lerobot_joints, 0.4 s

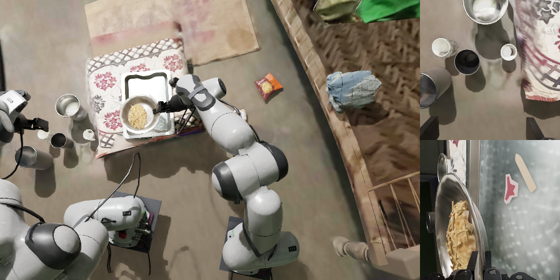R joints 21 36 15 -105 68 128 -41, 459 245 221, -30 78 -55, 22 -50 -84, 9. L joints 18 -28 33 -136 16 111 23, 239 623 410, 0 -1 -100, 31 -95 0, 88. Camera 126 -71 1461, 20 4 -98, 21 -98 0
{"right_j1.pos": 20.7, "right_j2.pos": 35.5, "right_j3.pos": 15.0, "right_j4.pos": -105.0, "right_j5.pos": 68.2, "right_j6.pos": 128.0, "right_j7.pos": -41.5, "right_grip.pos": 10, "left_j1.pos": 17.8, "left_j2.pos": -28.2, "left_j3.pos": 33.3, "left_j4.pos": -136.5, "left_j5.pos": 16.4, "left_j6.pos": 111.2, "left_j7.pos": 23.0, "left_grip.pos": 100}

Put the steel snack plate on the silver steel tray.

{"right_j1.pos": 21.6, "right_j2.pos": 38.3, "right_j3.pos": 14.9, "right_j4.pos": -104.4, "right_j5.pos": 69.7, "right_j6.pos": 132.1, "right_j7.pos": -40.8, "right_grip.pos": 0, "left_j1.pos": 17.8, "left_j2.pos": -28.2, "left_j3.pos": 33.3, "left_j4.pos": -136.5, "left_j5.pos": 16.4, "left_j6.pos": 111.2, "left_j7.pos": 23.0, "left_grip.pos": 100}
